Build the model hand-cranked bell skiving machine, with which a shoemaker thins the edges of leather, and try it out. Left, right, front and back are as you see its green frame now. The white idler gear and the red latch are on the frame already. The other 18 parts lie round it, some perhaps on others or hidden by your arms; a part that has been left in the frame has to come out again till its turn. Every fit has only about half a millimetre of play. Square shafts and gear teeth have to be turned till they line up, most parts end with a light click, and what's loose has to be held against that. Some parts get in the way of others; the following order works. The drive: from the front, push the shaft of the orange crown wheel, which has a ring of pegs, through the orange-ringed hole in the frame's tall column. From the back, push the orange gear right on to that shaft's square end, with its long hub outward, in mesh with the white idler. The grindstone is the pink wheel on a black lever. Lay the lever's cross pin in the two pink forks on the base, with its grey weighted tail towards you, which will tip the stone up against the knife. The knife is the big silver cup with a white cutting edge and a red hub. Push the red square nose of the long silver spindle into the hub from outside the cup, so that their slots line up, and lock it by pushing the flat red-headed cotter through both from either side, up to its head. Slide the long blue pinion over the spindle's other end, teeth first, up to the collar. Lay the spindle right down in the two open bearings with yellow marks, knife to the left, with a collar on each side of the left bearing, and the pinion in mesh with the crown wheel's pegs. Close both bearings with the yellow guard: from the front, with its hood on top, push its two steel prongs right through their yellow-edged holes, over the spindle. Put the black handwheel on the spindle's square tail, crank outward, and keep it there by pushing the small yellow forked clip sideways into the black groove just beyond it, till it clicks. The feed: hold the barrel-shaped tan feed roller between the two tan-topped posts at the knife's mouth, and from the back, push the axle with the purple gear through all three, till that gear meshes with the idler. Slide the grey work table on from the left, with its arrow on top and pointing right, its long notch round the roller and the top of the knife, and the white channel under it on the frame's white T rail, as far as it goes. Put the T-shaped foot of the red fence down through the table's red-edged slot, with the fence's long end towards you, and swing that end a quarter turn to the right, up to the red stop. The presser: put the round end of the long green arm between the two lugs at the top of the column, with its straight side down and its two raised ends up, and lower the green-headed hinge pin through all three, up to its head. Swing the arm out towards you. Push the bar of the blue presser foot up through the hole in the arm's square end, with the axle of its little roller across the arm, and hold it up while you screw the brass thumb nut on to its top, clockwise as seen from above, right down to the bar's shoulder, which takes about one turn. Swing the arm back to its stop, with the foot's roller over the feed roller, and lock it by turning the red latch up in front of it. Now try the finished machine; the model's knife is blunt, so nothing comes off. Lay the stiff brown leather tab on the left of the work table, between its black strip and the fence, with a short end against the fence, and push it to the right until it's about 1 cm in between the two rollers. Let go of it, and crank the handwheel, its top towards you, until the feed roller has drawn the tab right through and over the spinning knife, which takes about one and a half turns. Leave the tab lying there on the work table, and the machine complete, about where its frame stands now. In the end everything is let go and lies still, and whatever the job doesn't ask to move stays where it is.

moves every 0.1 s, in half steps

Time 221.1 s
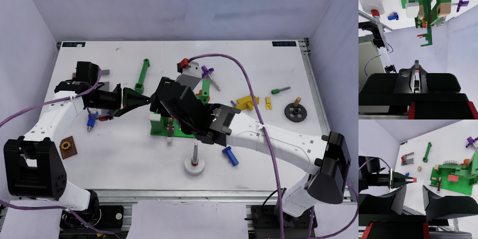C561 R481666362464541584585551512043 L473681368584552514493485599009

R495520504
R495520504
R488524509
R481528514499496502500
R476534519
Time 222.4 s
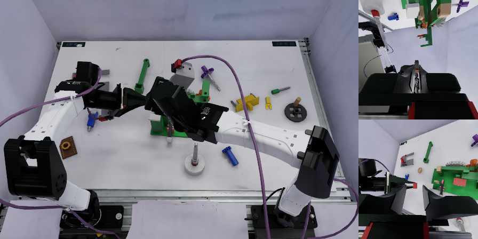C561 R477672367464540584585552511043 L473682368584552514493485599009

R490514501
R493512501
R494512499
R496514500
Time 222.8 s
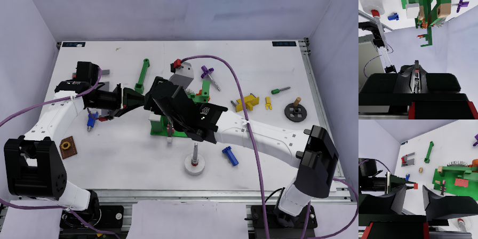C561 R476672367463540584584553512043 L473682368584552514493485599009

R498514499
R498510499501498498460
R498504499501500498460
R500498500502500501470
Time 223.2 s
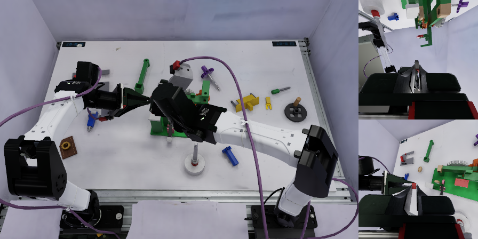C561 R476674367463541583585552513010 L472682368584552514493485599009

R498496499502500501491
R498496499502500501491
R500496500502500501491
R498496499
R498496499
R500496500
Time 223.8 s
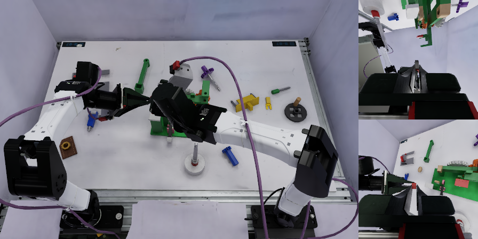C561 R476674367463540583585551513011 L472682368584552514493485599009

R500496500
hold
R500496500
R500496500
hold
R500496500
R500496500
hold
R502496501
R502496501
R502496501
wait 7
L500500500500500500524
L500500500500500500524
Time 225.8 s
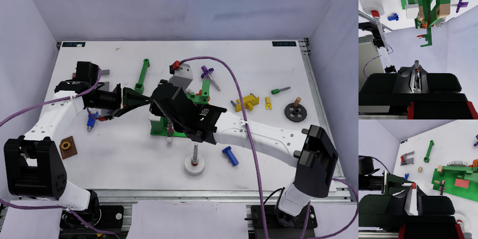C561 R476674368462540584585552513011 L472682368584552515492485599020

L500500500500500500521
hold
R504502497 L497498501
R504504497 L495498502
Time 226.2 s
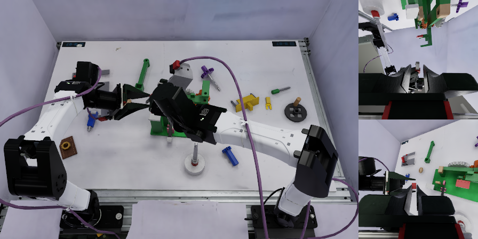C561 R475673368462539584584552514011 L472682368584552514492485599032

R504504497 L495498504
R503504499 L495498504
R503504499 L496500503
R504504497 L495500502
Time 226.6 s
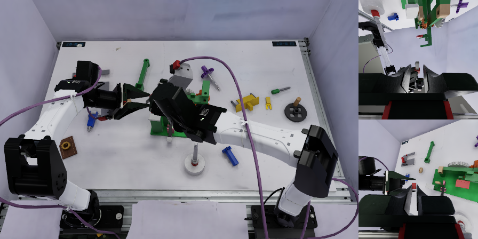C561 R475673368462539584584552514011 L472681368584552514493485599032

R504504497 L495498502
R503502499 L495498502
R503502499 L483492497
L475488495
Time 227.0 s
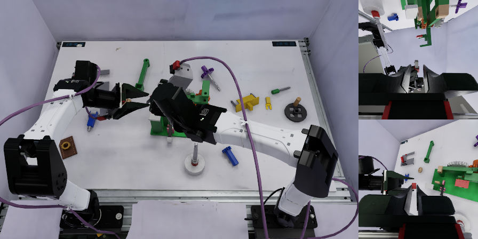C561 R476674368463540584585552513011 L471681369584552515492485599032

L472484493
L475484491
L482486487
L485488485497504496500
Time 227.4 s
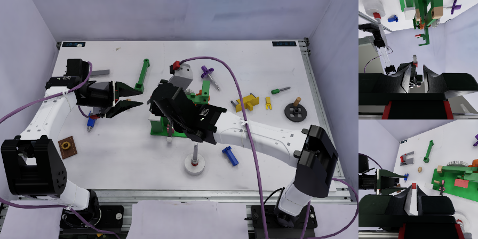C561 R476674368463540584585551513011 L466679369583554516491484598032

L487488486497504496500
L489486487498504495500
L488486489498504495500
L491488491498504495500
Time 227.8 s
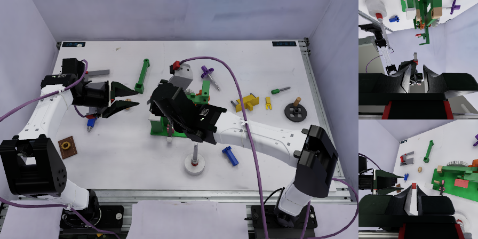C561 R476674368463540584585551513011 L464678368583554516492483598032

L498490492498502495500
L502492492498502495500
L505492491498502495500
L504492493498502495500
